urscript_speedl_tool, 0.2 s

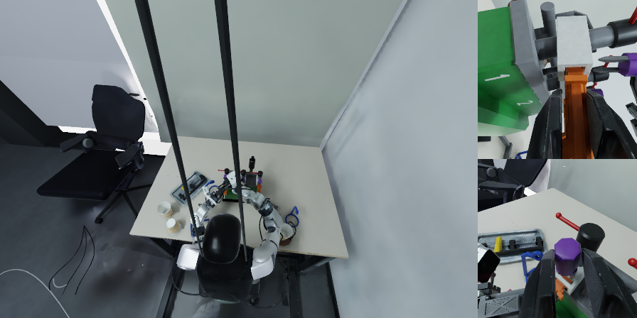R -44 768 506, -57 28 77, 77 -13 62, 20. L -52 841 497, 65 -17 74, 1 -97 -23, 17. Camera 1026, 2 77 63, 100 -2 0

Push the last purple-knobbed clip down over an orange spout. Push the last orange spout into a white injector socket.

speedl(in_tool([0.000, 0.000, 0.000, 0.00, 0.00, 0.00]), a=5) # right
rq_move(255) # right
speedl(in_tool([-0.001, 0.001, 0.003, 0.00, 0.00, 0.00]), a=5) # left
rq_move(255) # left
